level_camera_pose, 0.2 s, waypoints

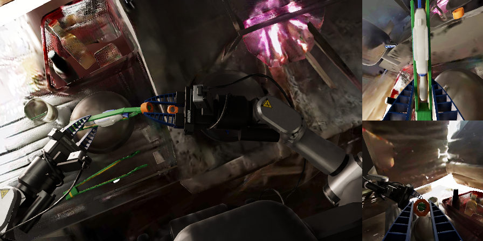R -77 746 186, -100 -8 5, 3 17 98, 27. L -253 854 172, 52 27 81, 49 68 -55, 28. Camera 1001, 0 98 20, 100 0 0
R481686297400492505503517598027 L437713293552527581549568445028

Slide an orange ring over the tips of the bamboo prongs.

R476690297400493504503517599000 L437713293553527581549568445000
